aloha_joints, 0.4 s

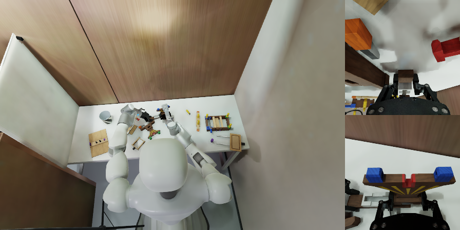R joints 36 2 -41 -66 34 32 -24, 653 13 45, 84 23 -50, 26 -97 0, 48. L joints -77 9 109 -14 126 -7 63, 630 128 21, 16 -52 -84, 96 27 1, 26. Camera -136 -29 1298, 52 -2 -85, -7 -100 -3
[-1.342, 0.162, 1.903, -0.249, 2.193, -0.126, 1.104, 0.36, 0.633, 0.040, -0.709, -1.152, 0.597, 0.559, -0.411, 0.68]

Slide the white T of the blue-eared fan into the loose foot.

[-1.340, 0.163, 1.904, -0.250, 2.194, -0.126, 1.103, 0.00, 0.658, 0.045, -0.773, -1.143, 0.668, 0.535, -0.464, 0.06]
